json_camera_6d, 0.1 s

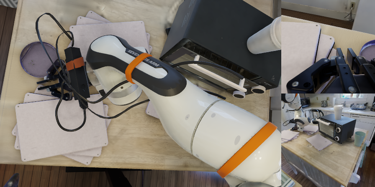R -307 -25 658, -96 21 18, -22 -98 1, 15. Camera 735, 26 -8 -96
{"arm": {"position": [-0.307, -0.025, 0.658], "rotation": [-0.176, 0.024, -0.984, -0.215, -0.976, 0.014], "gripper": 0.015}}

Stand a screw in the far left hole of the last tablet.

{"arm": {"position": [-0.302, -0.024, 0.650], "rotation": [-0.211, 0.027, -0.977, -0.217, -0.976, 0.020], "gripper": 0.014}}
